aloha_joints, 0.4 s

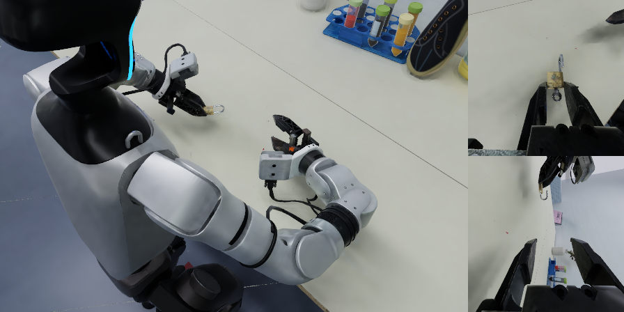R joints -35 -41 17 32 -46 -74 6, 292 -54 100, 26 95 -19, 17 14 97, 47. L joints -7 31 10 -45 -14 81 -46, 250 123 58, 52 -57 -64, -62 -77 17, 23. Camera -121 -357 669, 43 44 -79, 71 -70 0
[-0.130, 0.540, 0.180, -0.787, -0.248, 1.410, -0.802, 0.28, -0.619, -0.716, 0.302, 0.554, -0.807, -1.295, 0.101, 0.56]

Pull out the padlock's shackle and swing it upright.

[0.136, 0.263, 0.274, -0.944, -0.071, 1.397, -0.487, 0.00, -0.658, -0.740, 0.285, 0.637, -0.873, -1.361, 0.029, 0.61]
